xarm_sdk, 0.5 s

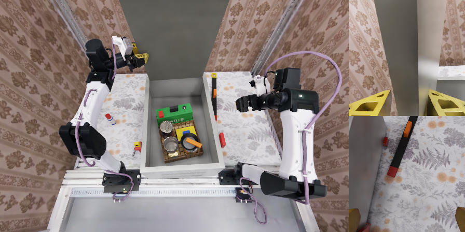R 270 -310 303, 56 14 -82, 23 -97 -1, 93. L 440 142 441, 42 -91 3, -86 -41 -31, 30. Camera -108 3 845, 50 3 -87, 0 -100 -3
right.set_servo_cartesian([270.4, -310.3, 303.3, -179.5, -34.9, 12.9])
right.set_gripper_position(846)
left.set_servo_cartesian([439.9, 142.2, 440.6, -84.1, -71.6, -160.9])
left.set_gripper_position(276)

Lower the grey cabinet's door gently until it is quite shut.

right.set_servo_cartesian([270.2, -310.0, 303.3, -179.6, -34.9, 12.9])
right.set_gripper_position(850)
left.set_servo_cartesian([351.8, 142.1, 415.5, -89.4, -47.0, -161.3])
left.set_gripper_position(272)
